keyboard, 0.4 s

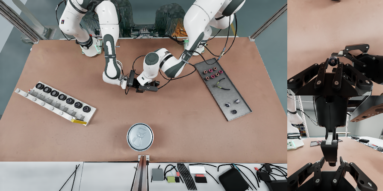R 29 806 363, 96 22 -15, -15 -1 -99, 61. L 34 807 359, 0 100 0, -99 0 16, 36. Camera 943, -2 94 33, 100 2 0

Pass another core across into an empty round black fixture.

R> f1 x1 L> x36
